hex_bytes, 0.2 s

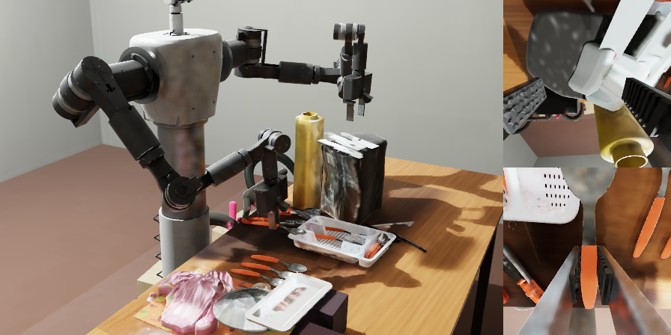R 71 812 1707, 9 100 -3, -50 2 -87, 15. L 362 542 2019, -1 100 -1, -57 -2 -82, 80. Camera 894, 0 34 94, 100 0 0

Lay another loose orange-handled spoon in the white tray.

A9074584A81D807889FFF800800800800800800000
